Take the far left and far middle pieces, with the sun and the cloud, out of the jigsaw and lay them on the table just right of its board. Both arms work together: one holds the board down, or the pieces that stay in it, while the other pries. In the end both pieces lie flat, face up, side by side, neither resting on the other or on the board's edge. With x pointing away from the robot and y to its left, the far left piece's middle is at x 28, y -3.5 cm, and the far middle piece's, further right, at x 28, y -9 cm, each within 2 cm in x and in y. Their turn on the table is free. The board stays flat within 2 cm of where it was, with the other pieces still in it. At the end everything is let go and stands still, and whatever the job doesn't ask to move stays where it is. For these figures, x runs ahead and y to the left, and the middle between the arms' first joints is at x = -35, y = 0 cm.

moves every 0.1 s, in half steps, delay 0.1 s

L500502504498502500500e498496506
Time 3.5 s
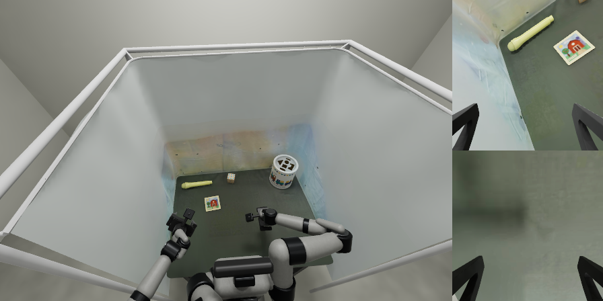C547 R556781351503600502495498600089e612693300 L445732341494559581586543474089e427682225

L503506512494510502500e493482520
R504500502 L506512526486518501500e487464541
L509510539482526503500e486448561
L517506549478532505500e491438576
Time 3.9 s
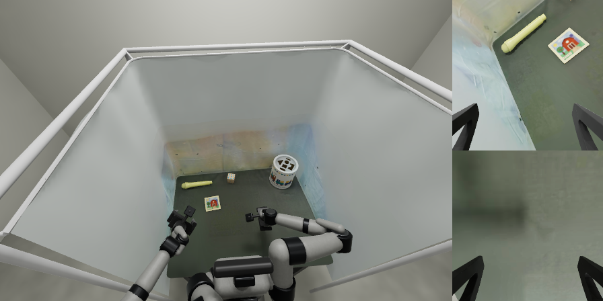C547 R556781351503600502495498600089e612693300 L446732346502565576582542461089e426676232

L525504554476534506500e500430586
L531500552474534506500e516426589
L544470559481536511500e528426586
L552464558483536509500e533434580
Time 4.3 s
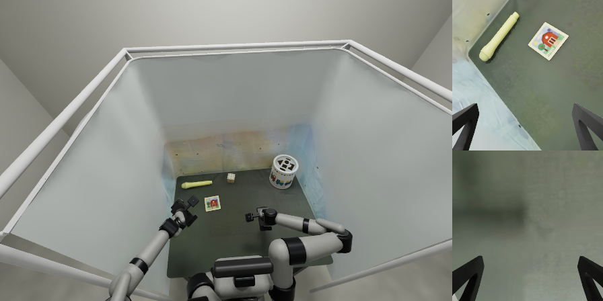C547 R556781351503600502495498600089e612693300 L451731356516577562568537436089e428663247

L549476543484530507500e536448568
L540482533488522505500e533462552
L531488520492512503500e522476534
L514496507496504500500e509490515
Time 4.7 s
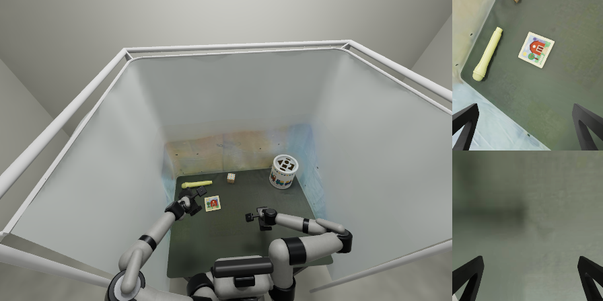C547 R556781351503600502495498600089e612693300 L460727363521583551555533423089e433655258

hold
L496504500
L496506498
L496506498
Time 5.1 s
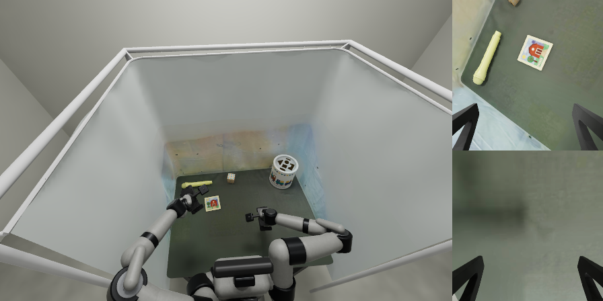C547 R556781351503600502495498600089e612693300 L460726364522583551554533423089e434654259

L498506498
hold
hold
L500500502500502500500e500500504
L507500509500506502500e499498512
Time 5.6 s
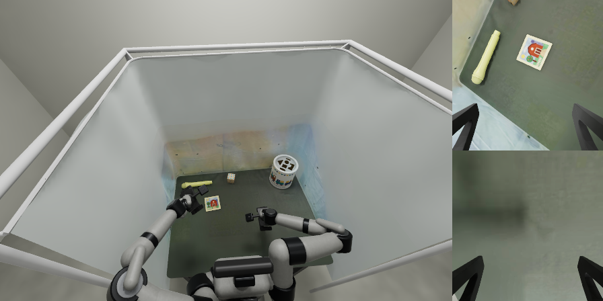C547 R556781351503600502495498600089e612693300 L460727364523583551555532423089e434654260

L515502519500510504500e498498526
L528500530500518506500e499498540
L538500539497522508500e499500552
L543506543497526508500e496504562
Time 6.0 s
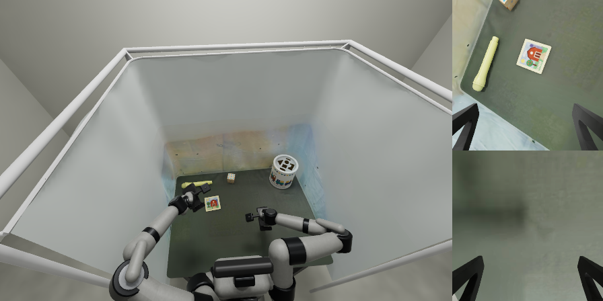C547 R556781351503600502495498600089e612693300 L465726369525584548546533418089e433654266

L549510549497528508500e495510572
L553516554496530506500e495516580
L562518558496534504500e494526588
L568524561498534502500e492536592
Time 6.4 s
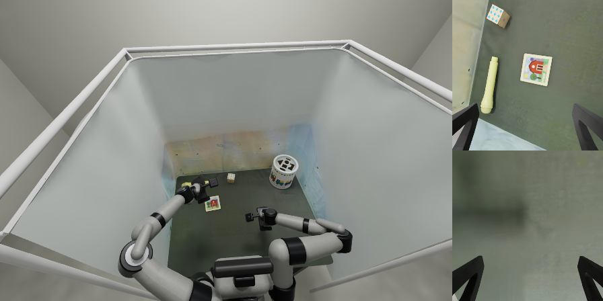C547 R556781351503600502495498600089e612693300 L477727382532586540524534409089e432658283

L568530563498532500500e492548594
L566532564498532498500e494560594
L560536566498528496500e494572592
L552540568498524494500e494584586
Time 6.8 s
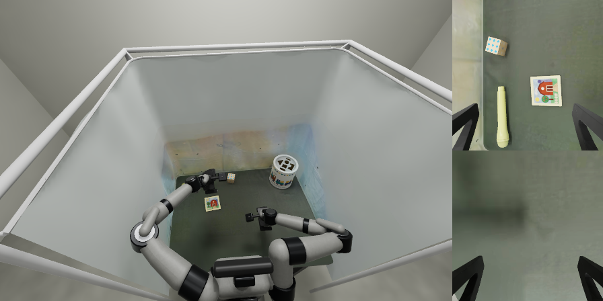C547 R556781351503600502495498600089e612693300 L488731394540585534507534406089e431668298

L542546567499520492500e495596580
L528554566497514490500e497604570
L512564561495508490500e498612560
L496574558495502490500e501618548
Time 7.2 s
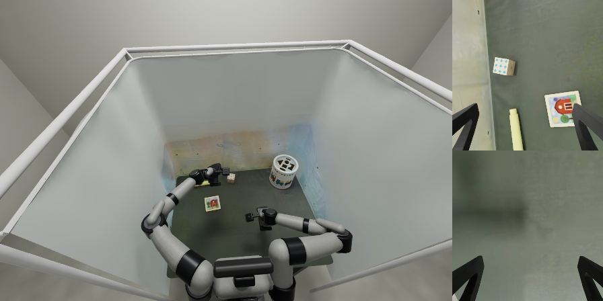C547 R556781351503600502495498600089e612693300 L493738409548582530499534406089e430687312

L481584553493496488500e504620534
L463598544489492487500e507620522
L450608533487488489500e509616513
L443618520485486491500e512612503
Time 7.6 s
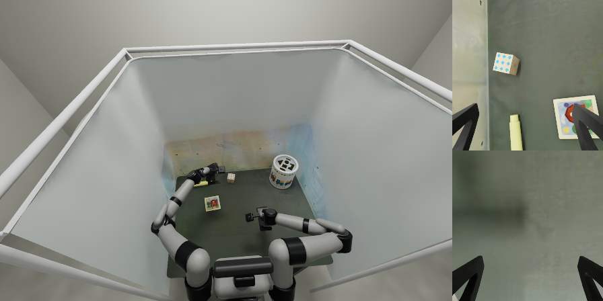C547 R556781351503600502495498600089e612693300 L485755419553580528507529405089e431709318

L439624506482484493500e514606495
L438626494480482493500e517598487
L441624482478484493500e517586483
L446616474480486495500e517576481
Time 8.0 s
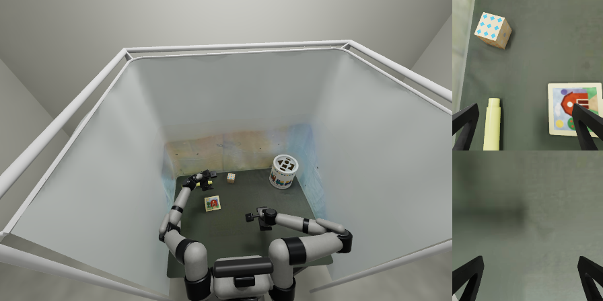C547 R556781351503600502495498600089e612693300 L472778419554581524520516403089e433728316

L452602471482486497500e513562481
L464582472486488497500e511550483
L473560476488492497500e509536487
L485534487494496498500e507520492
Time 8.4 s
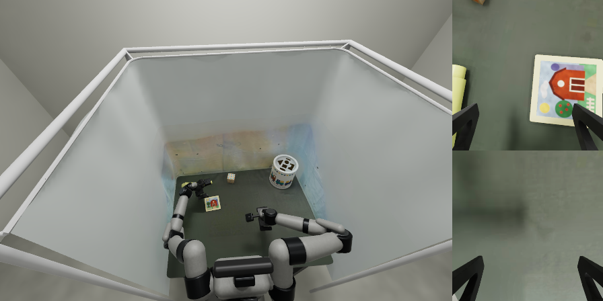C547 R556781351503600502495498600089e612693300 L463796413554582519528504404089e435738313

L494510498e504508498
L498498504
L498494506
L498494504
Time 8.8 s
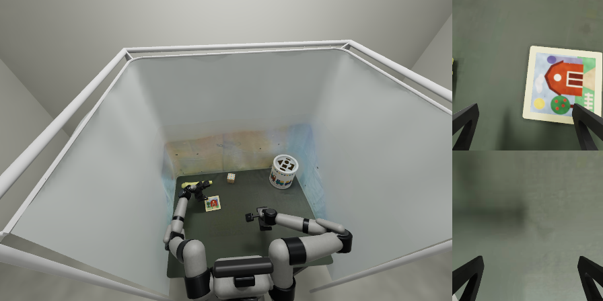C547 R556781351503600502495498600089e612693300 L463798412555581519529503404089e436740312

L496494504
L496496504
L498496504
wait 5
R471506510503508508500 L500504500
R443510520509518515500 L500508498
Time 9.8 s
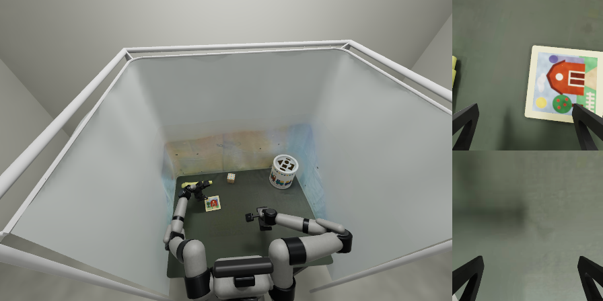C547 R554781353501600506501494600089e612696302 L463797413554582520529504404089e436741312

R437516516507516516500 L500510498
R433520508503514518500 L498514496500500500460
R433520516507518518500e482554535 L498514498500500500460
R435518514505516516500e480546533 L496514498500498502460
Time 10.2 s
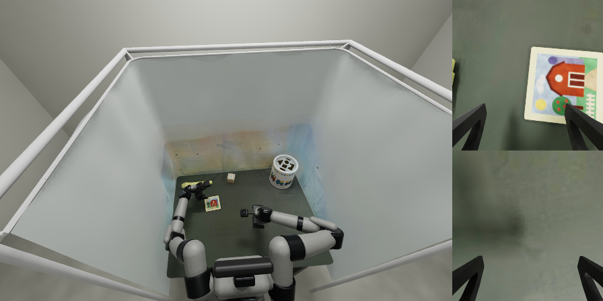C547 R543783357490599512512489599089e610706307 L463798412555582519528504404055e436741312

R441518516505516516500 L498514498500498502476
R436518526509520519500 L498516496500500500491
R441522512505518516500 L498514496
R437528506501516516500e471566516 L500516496
